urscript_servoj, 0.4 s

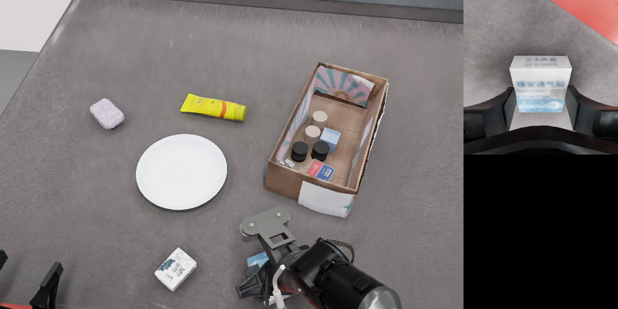R joints 41 85 -48 -6 36 18, 252 -100 27, 30 17 -94, -47 88 1, 64. L joints -5 1 2 -10 7 14, 198 282 125, 99 -10 -8, 10 99 6, 86. Camera 11 -50 704, 59 6 -81, 10 -99 0
servoj([0.7199, 1.4872, -0.8345, -0.1073, 0.6286, 0.3105]) # right
rq_move(64) # right
servoj([-0.0788, 0.0143, 0.0331, -0.1672, 0.1167, 0.2524]) # left
rq_move(0) # left

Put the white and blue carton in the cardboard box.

servoj([0.7112, 1.4255, -0.9759, -0.1002, 0.8412, 0.3151]) # right
rq_move(72) # right
